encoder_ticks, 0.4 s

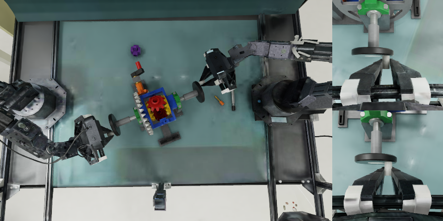R joints -28 -15 52 49 38 -85, 56 -160 111, -22 55 -80, 93 38 0, 12. L joints -44 -9 45 47 48 -97, -128 174 109, 23 -54 -81, -93 -38 -1, 12. Camera -161 -10 797, 16 -2 -99, -2 -100 2
1725,1872,2636,2601,2484,1076,12,1550,1950,2563,2587,2596,946,12

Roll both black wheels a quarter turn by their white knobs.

1711,1904,2638,2638,2470,1021,10,1560,1925,2567,2576,2602,970,9
